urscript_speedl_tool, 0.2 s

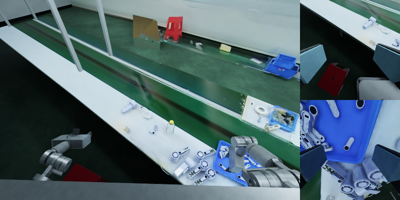R 481 915 306, 0 100 -1, -36 -1 -93, 82. L -393 746 409, 1 70 72, 100 -2 1, 82. Base. Camera 1005, 0 74 67, 100 0 0

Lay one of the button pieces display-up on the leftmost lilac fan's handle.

speedl(in_tool([0.017, -0.001, 0.050, 0.02, -0.01, 0.67]), a=5) # right
rq_move(116) # right
speedl(in_tool([0.000, 0.000, 0.000, 0.00, 0.00, 0.00]), a=5) # left
rq_move(0) # left
set_base([0.000, 0.000, 0.00])
